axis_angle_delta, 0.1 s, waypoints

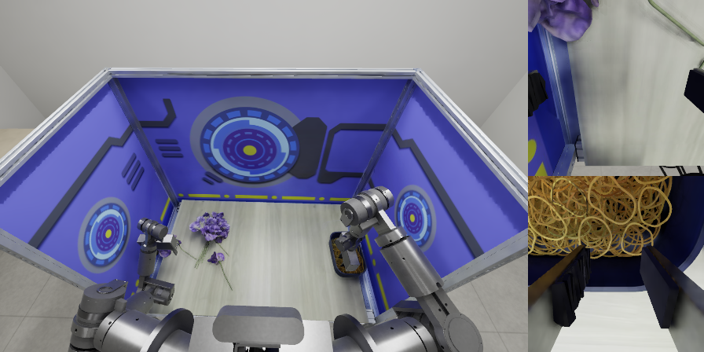R 401 -401 88, 0 1 -100, -100 -6 0, 35. L 408 540 127, 0 0 -100, 1 -100 0, 96. Camera -90 -21 1312, 67 3 -75, 3 -100 -2

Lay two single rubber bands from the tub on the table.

right position: -0.1 0.0 -1.4; rotation: -0.05 0.10 -0.99 1.2; gripper: 3.3
